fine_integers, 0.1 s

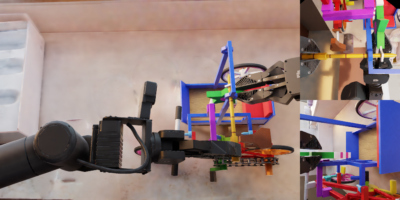R 413 -157 208, -1 83 -56, -100 -1 0, 14. L 275 -125 260, 1 -96 -26, 0 -26 97, 14. Camera 159 0 909, 32 6 -94, 2 -100 -6
41281,-15725,20809,-16335,16268,8780,1407,27512,-12535,26046,18361,77,26,1394

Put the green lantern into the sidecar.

41276,-15722,20803,-16332,16266,8777,1010,28651,-12530,26044,18347,82,34,0
